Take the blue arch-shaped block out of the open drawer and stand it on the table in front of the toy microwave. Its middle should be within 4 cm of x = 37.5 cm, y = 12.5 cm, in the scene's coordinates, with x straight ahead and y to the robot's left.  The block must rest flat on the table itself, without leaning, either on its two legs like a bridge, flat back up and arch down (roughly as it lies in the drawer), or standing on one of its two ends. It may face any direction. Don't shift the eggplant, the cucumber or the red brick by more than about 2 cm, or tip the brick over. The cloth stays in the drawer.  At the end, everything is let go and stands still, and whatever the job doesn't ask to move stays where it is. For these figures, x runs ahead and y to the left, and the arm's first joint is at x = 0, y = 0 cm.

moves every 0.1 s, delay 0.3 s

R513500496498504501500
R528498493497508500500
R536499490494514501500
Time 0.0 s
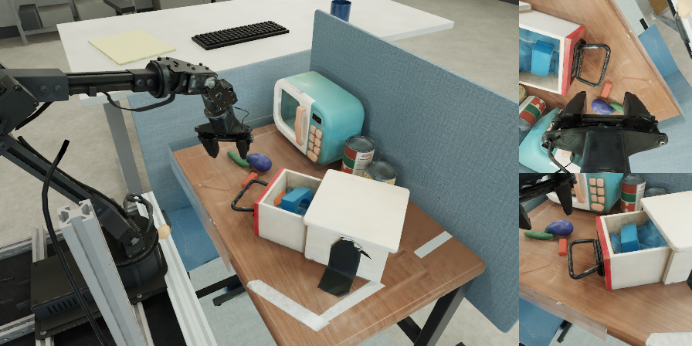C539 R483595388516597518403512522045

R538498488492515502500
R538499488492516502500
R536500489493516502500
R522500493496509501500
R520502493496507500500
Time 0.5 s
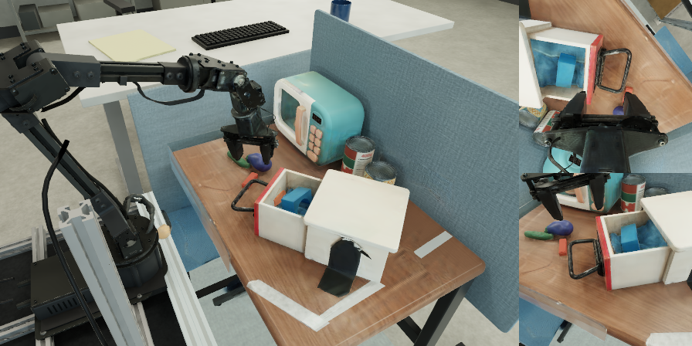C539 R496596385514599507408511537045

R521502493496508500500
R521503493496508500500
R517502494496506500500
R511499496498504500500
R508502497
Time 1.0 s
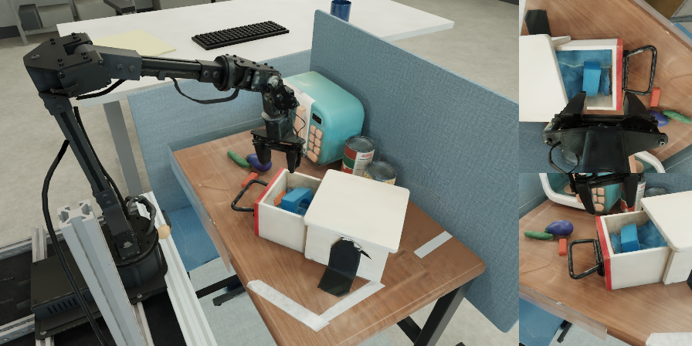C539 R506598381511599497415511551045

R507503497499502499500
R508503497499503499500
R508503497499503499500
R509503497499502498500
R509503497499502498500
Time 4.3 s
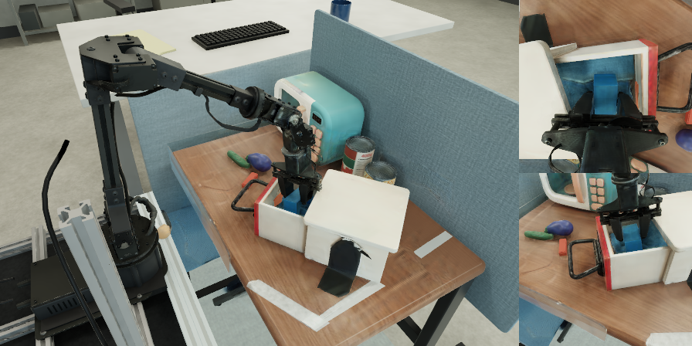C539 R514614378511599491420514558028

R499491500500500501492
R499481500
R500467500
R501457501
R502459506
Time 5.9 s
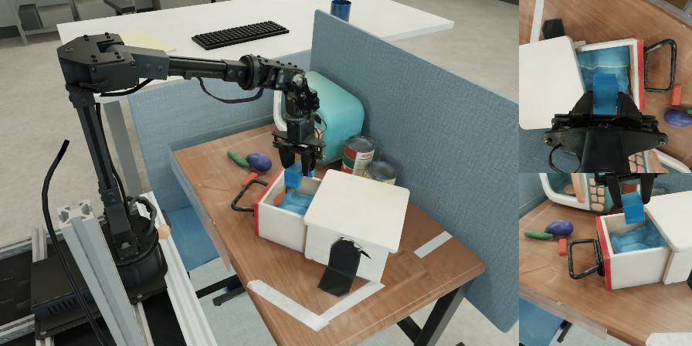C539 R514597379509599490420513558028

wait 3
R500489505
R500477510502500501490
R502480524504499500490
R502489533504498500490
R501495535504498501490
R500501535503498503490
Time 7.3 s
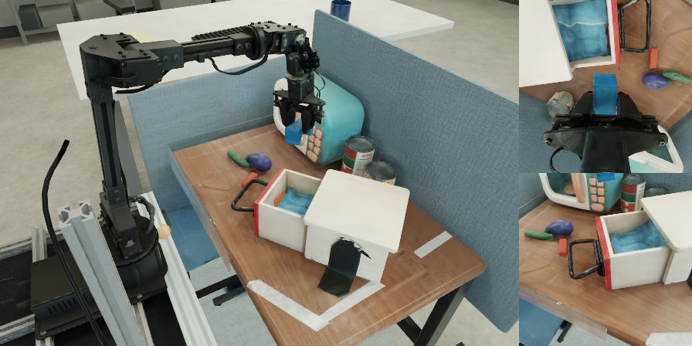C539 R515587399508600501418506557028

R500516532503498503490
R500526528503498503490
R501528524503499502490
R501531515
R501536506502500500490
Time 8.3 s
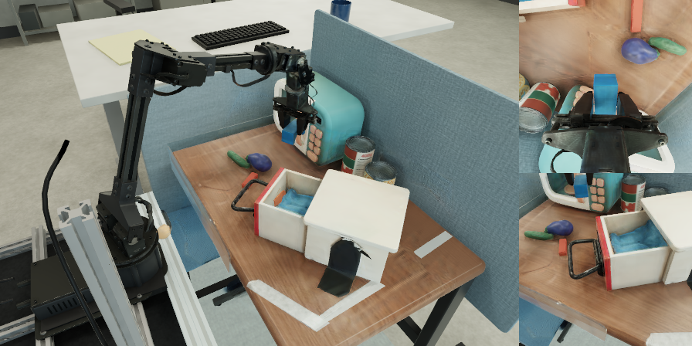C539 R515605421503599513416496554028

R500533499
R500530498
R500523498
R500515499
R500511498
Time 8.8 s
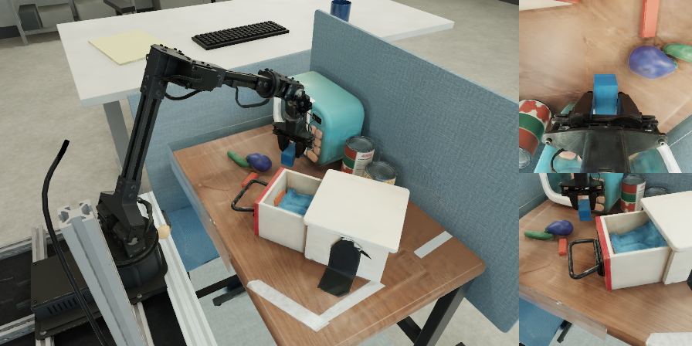C539 R515620421503599513416496555028

R500508498500499501517
R500505499500499501517
R500504499500500500513
R501504499
R501504499
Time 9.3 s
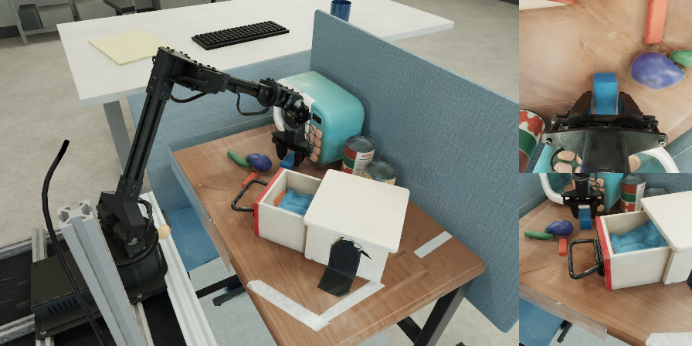C539 R515624421502599513416495554035

R500504499
R500503499
R501488499
R501474499
R498461497
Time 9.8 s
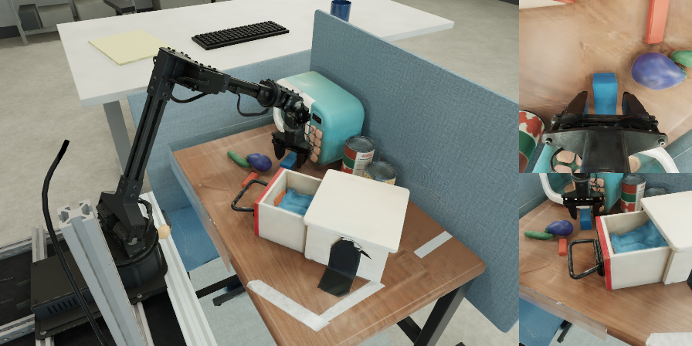C539 R515625421502599513416495554041

R497450496
R494455492
R492463490
R495480492
R498492495
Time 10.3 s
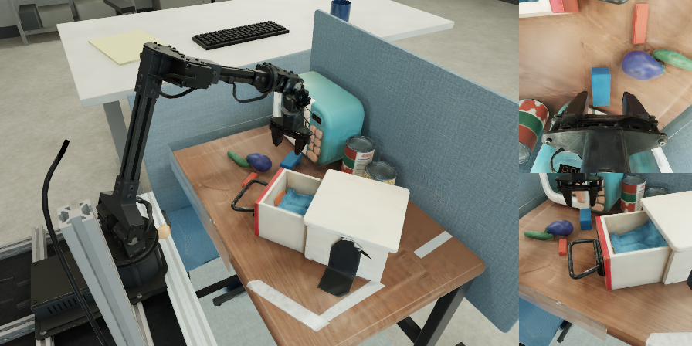C539 R513613420500599513415493552041

R500498496
R500499496
R500499497
R500500497
hold
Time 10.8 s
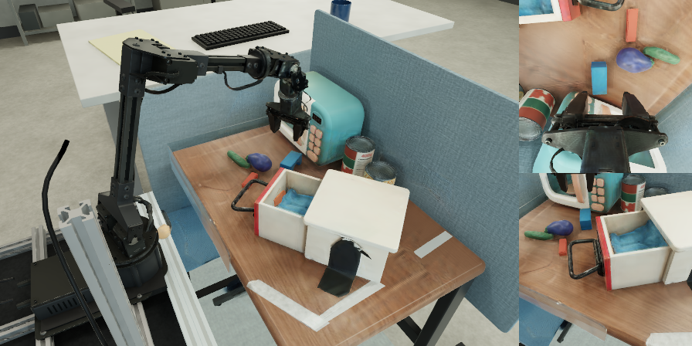C539 R512605419502599515415494552041

hold
hold
hold
hold
hold
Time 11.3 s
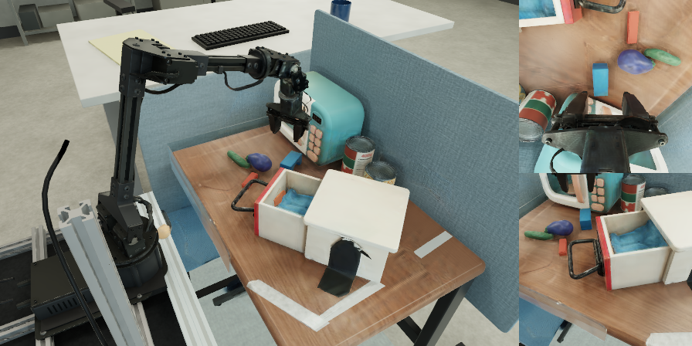C539 R512605418502599514415495553041

hold
hold
hold
hold
hold
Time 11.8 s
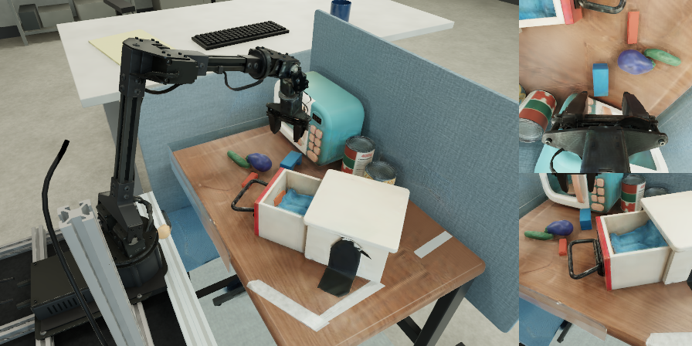C539 R512605418502599514415495553041

hold
hold
hold
hold
hold
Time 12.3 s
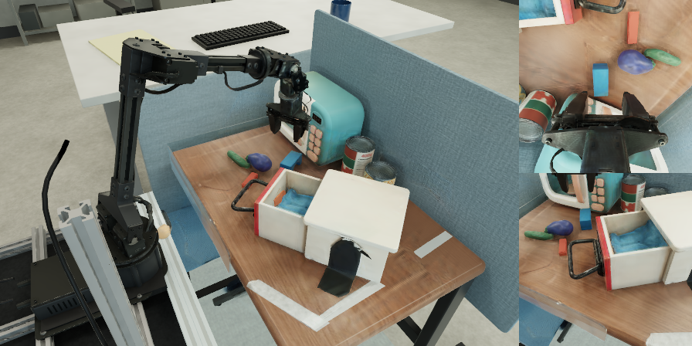C539 R512605418502599514415495553041

done
